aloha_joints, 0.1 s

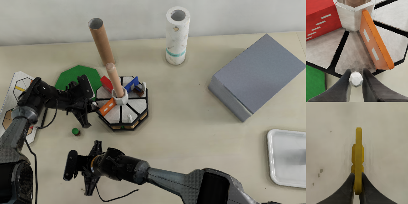R joints 71 133 -104 14 34 -22, 183 251 63, 8 54 -84, 99 -14 0, 6. L joints 3 106 -70 -36 55 94, 379 220 120, 18 -46 -87, -94 -35 0, 13. Camera 70 22 865, 39 0 -92, -5 -100 -2
[0.055, 1.849, -1.218, -0.635, 0.963, 1.643, 0.13, 1.244, 2.316, -1.812, 0.241, 0.588, -0.380, 0.06]

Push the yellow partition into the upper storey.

[0.055, 1.849, -1.218, -0.635, 0.963, 1.643, 0.00, 1.213, 2.212, -1.679, 0.201, 0.597, -0.299, 0.00]
